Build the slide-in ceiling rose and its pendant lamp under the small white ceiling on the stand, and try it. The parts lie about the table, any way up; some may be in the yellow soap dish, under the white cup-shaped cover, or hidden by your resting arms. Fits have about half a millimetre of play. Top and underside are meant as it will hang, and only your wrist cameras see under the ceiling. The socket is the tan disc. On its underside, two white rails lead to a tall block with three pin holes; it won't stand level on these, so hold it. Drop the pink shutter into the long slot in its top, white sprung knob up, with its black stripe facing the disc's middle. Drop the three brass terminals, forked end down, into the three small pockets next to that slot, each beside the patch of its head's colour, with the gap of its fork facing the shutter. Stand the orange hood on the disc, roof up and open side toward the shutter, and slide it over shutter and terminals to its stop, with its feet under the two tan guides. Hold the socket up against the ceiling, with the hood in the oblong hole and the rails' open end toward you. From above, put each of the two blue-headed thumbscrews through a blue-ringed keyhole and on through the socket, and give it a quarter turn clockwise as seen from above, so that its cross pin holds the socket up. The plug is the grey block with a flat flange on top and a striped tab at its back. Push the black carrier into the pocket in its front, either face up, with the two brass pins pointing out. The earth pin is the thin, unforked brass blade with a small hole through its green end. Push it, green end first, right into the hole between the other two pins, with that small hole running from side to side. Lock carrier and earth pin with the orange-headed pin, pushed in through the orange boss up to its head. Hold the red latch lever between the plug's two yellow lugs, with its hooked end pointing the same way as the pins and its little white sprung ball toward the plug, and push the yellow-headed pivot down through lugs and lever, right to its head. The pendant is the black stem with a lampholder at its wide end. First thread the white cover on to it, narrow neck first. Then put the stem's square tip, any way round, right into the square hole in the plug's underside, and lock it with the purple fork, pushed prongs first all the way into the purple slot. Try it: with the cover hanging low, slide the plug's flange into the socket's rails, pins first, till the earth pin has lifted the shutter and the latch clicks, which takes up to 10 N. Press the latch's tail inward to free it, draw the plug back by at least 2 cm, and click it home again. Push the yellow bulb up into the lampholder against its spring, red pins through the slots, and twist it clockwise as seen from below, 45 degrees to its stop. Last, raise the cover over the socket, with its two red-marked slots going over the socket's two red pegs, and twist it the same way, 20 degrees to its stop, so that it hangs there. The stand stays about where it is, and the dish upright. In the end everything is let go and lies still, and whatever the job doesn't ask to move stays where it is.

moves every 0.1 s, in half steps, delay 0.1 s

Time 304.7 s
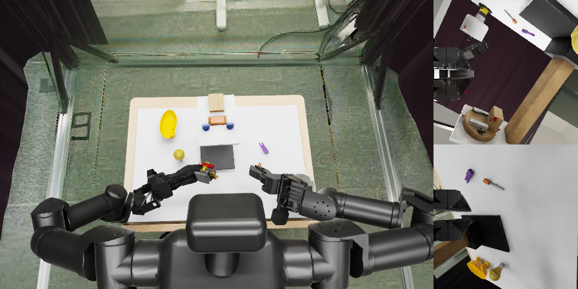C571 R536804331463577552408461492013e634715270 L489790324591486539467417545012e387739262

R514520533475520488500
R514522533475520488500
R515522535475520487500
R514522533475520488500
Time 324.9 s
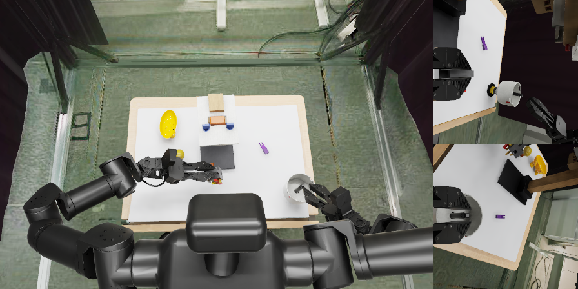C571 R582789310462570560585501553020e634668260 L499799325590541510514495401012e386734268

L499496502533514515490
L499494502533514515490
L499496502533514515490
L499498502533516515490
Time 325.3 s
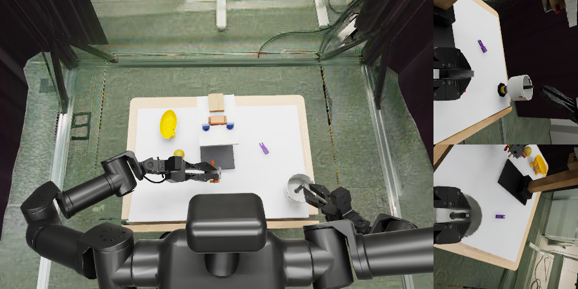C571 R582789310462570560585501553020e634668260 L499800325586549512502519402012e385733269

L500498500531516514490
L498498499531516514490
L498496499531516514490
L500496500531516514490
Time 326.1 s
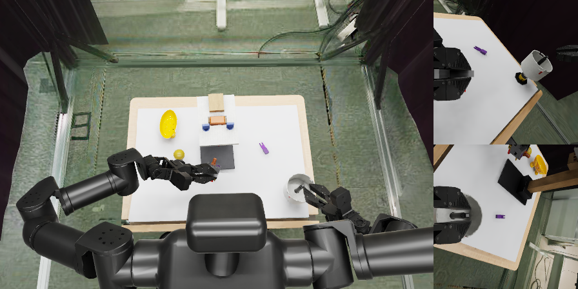C571 R582789310462570560585501553020e634668260 L499801324577562517471556423012e384729270

L499498497530518516490
L500496496528518515490
L497496497527518517490
L497496497527520517490
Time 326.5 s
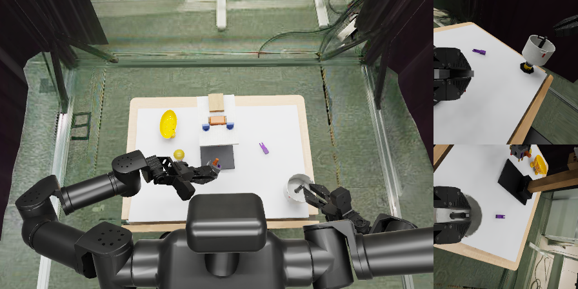C571 R582789310462570560585501553020e634668260 L499801324571567521454567441012e384728271

L497496497527520517490e501504498
L498498495529520518490e502504496
L502496495528520515490
L503494493526520516490
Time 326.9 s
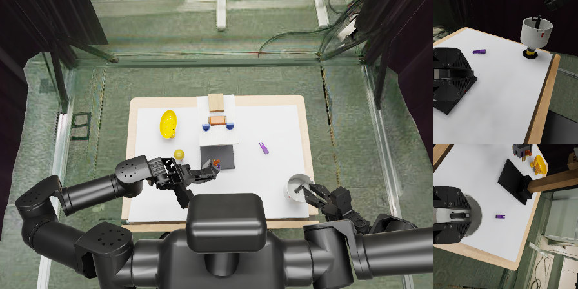C571 R582789310462570560585501553020e634668260 L498802323565572526438569464012e384728271

L501494494527520517490
L503492493527522517490
L501494492525522518490
L502492496525522518490
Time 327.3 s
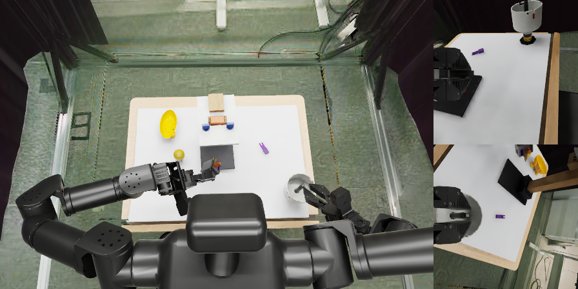C571 R582789310462570560585501553020e634668260 L497801322559575531425565487012e384728272

L500494496527522519490
L500492496527522519490
L500492491525522518490
L498490495525522518490
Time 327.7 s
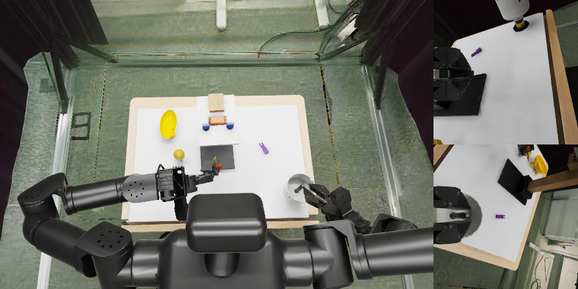C571 R582789310462570560585501553020e634668260 L496801322553576537416553511012e385728273

L498492495525522518490
L497490497527522519490
L496490494526522521490
L494488493524522520490
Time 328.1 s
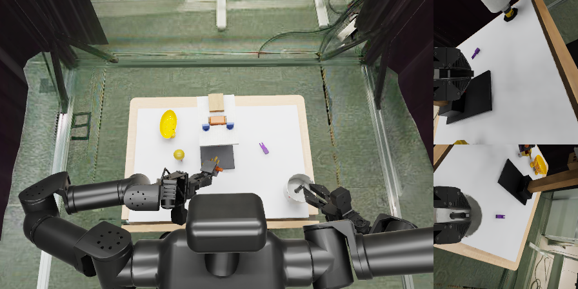C571 R582789310462570560585501553020e634668260 L495799321548576544413537532012e385727275

L494486495525522518490
L490486498525520518490
L490488498520518518490
L492490499516514514490
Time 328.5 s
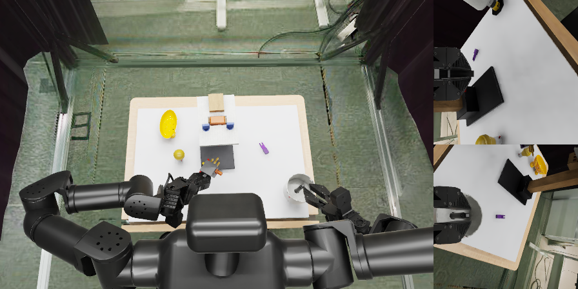C571 R582789310462570560585501553020e634668260 L493797320545574550415517550012e385727276

L494488499516512509490e498502495
L492490499516512509490
L487490499515512511490
L489492500511508509490
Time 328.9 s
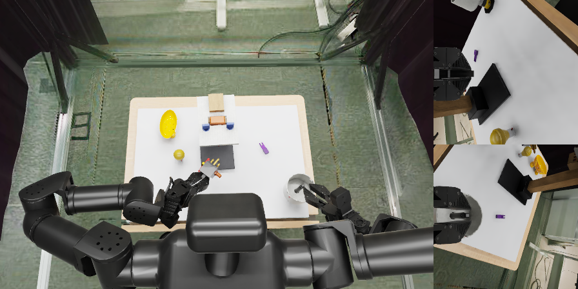C571 R582789310462570560585501553020e634668260 L491795320544572554420505559012e385727275

L494496499505502504490
L497498501
hold
hold
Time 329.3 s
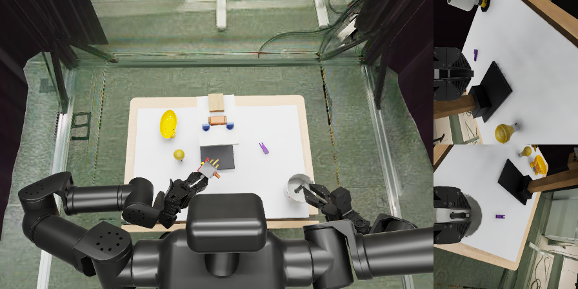C571 R582789310462570560585501553020e634668260 L490795319543571556421500561012e385726275

hold
R496514505500498500513
R492526512500498500513
R488528517502500501510
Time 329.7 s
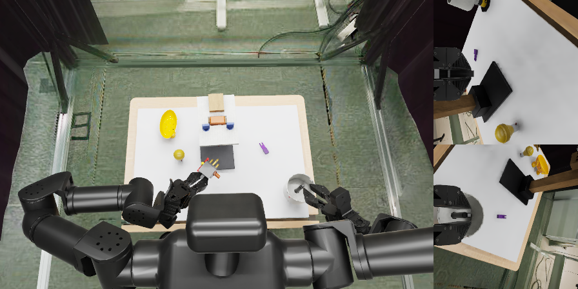C571 R582791310462570560584500554026e635670260 L490795319543571556421500561012e385726275

R489524515
R493516510
R493512510
R496514509
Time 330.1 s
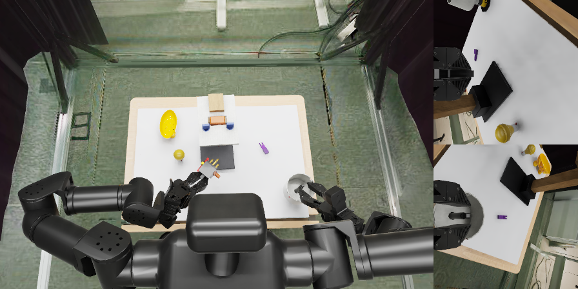C571 R580795312462570560584500554032e637675260 L490795319543571556421500561012e385726275

R494512508
R494512508
R494512508
R496512509
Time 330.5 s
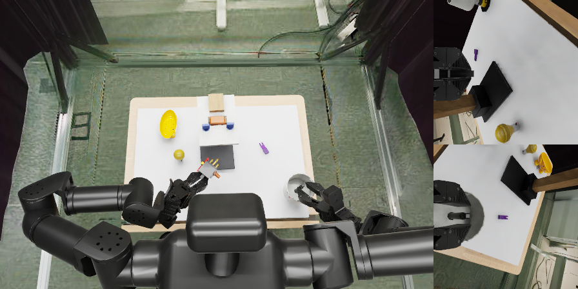C571 R580798313461570560584500554032e637678260 L490795319543571556421500561012e385726275

R497508507
R498502505
R498500504
hold
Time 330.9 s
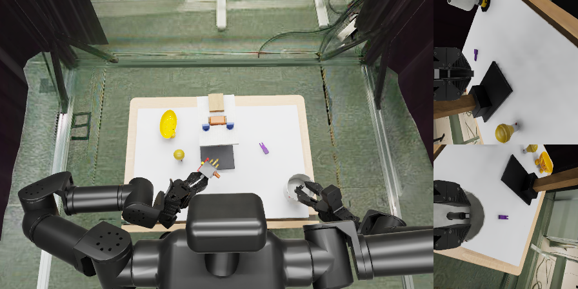C571 R579799314461570560584500554032e638680260 L490795319543571556421500561012e385726275

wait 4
R500500500500500500469
R500500500500500500469
R500500500500500500477
R500500500500500500488
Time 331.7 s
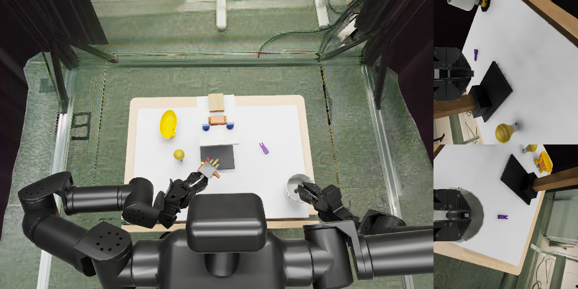C571 R579799314462570560584500554013e638680260 L490795319543571556421500561012e385726275

R500500500500500500488
R500500500500500500488
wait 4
R490482502500498500490
R480464504500496500490
R455464512501490503490
R434476519501484503490
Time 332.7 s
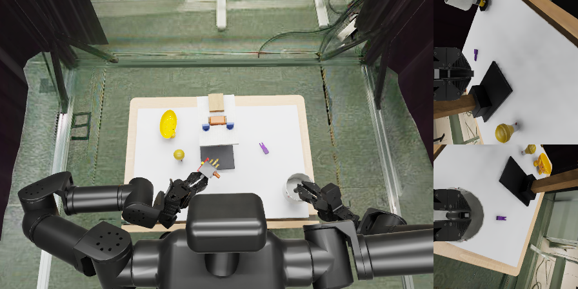C571 R577796315461570559583500555013e637678260 L490795319543571556421500561012e385726275

R432482520502484501490
R429482521504486502490
R425484521501484503490
R425484521501484503490
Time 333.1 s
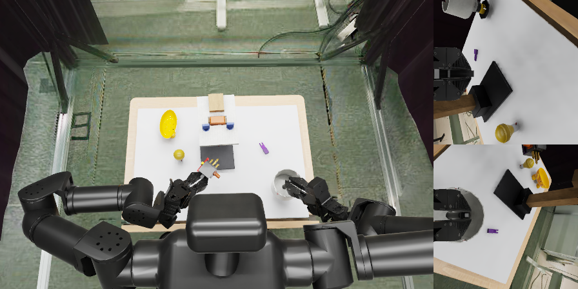C571 R565794318455571554577500564013e637679261 L490795319543571556421500561012e385726275

R422480522503484503490
R420482521503484503490
R422480522503484503491
R427484522503484503491
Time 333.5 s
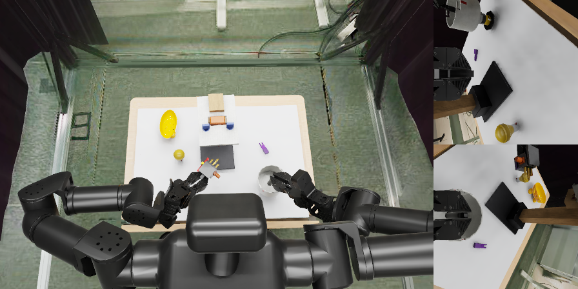C571 R551793321449571549570500572010e638686262 L490795319543571556421500561012e385726275

R434486520503486503491
R442486517503490503491
R452486513503492503491
R465488508503492503491
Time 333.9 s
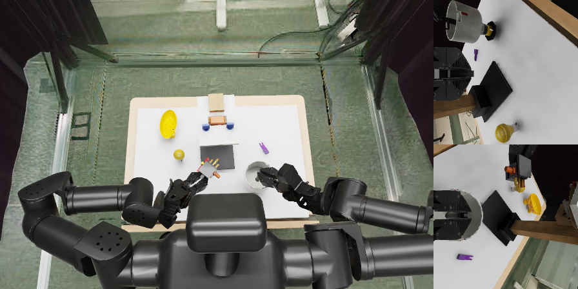C571 R540792324445570545564500577011e638696263 L490795319543571556421500561012e385726275

R478500505
R487510505
R489514504
R491512500
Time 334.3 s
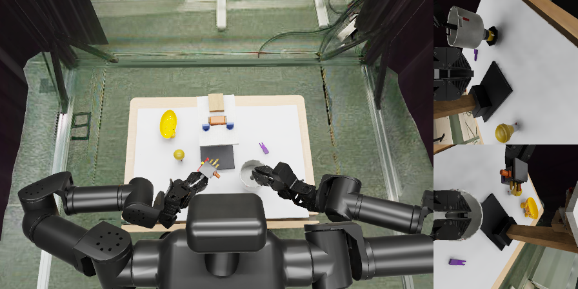C571 R536792325443569544561500579011e638701263 L490795319543571556421500561012e385726275

R492512499500498500491
R492514499
R491514500
R494506499
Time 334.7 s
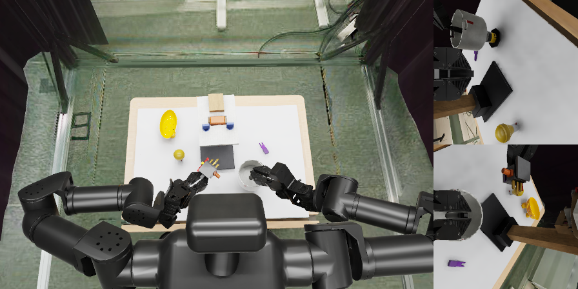C571 R535795326443570544561500579011e638705263 L490795319543571556421500561012e385726275

R497502497
R497500497
R497500497
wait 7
R498504499501498498491
R498510499501498494491
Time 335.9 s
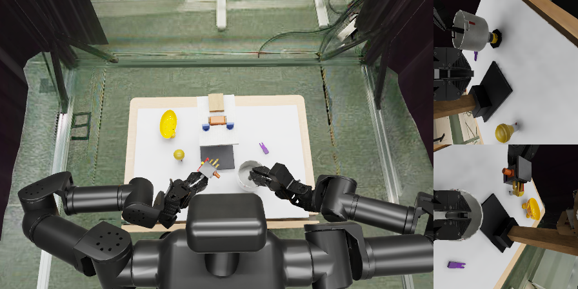C571 R534796325443569544561500580011e637706264 L490795319543571556421500561012e385726275

R501512498501500494491
R503510499
R508510497
R508510497
